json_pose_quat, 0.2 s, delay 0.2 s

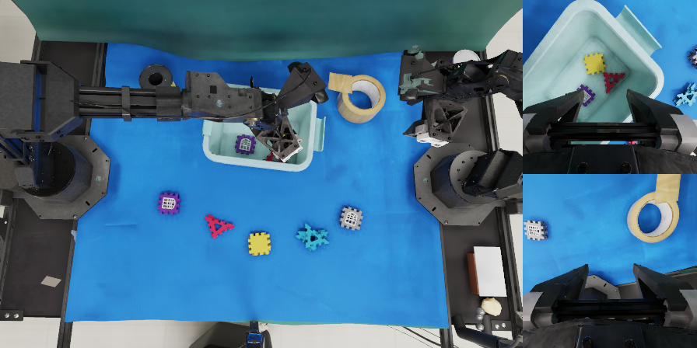R 104 -294 190, 5 21 -98, 98 -18 1, 60. L 83 -26 144, 14 -27 -95, -81 -58 5, 60. Camera -158 20 819, 21 -2 -98, 1 -100 2
{"right": {"position": [0.104, -0.294, 0.190], "rotation": [0.068, -0.765, -0.635, -0.086], "gripper": 0.060}, "left": {"position": [0.083, -0.026, 0.144], "rotation": [0.089, 0.881, -0.448, 0.123], "gripper": 0.060}}

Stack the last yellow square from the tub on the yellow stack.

{"right": {"gripper": 0.061}, "left": {"position": [0.119, -0.036, 0.080], "rotation": [0.096, 0.903, -0.394, 0.143], "gripper": 0.061}}
